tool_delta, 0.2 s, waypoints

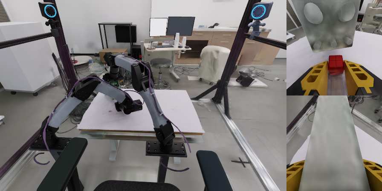R -224 444 855, -26 87 41, 83 -1 55, 82. L -174 579 785, -42 34 84, 89 -1 45, 32. Camera 612, 0 54 84, 100 0 0

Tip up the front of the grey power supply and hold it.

R510500488500505500459 L501495510502504502468
